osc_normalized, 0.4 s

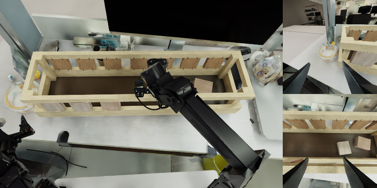R 372 -72 246, 60 5 -80, 8 -100 0, 87. L 238 461 186, 92 31 -25, 32 -95 -1, 86. Camera 0 -2 892, 46 -2 -89, 1 -100 3

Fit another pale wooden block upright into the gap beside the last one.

[0.174, -0.209, -0.132, -0.023, 0.287, 0.020, -1.00, 0.000, 0.000, 0.000, 0.000, 0.000, 0.000, -1.00]
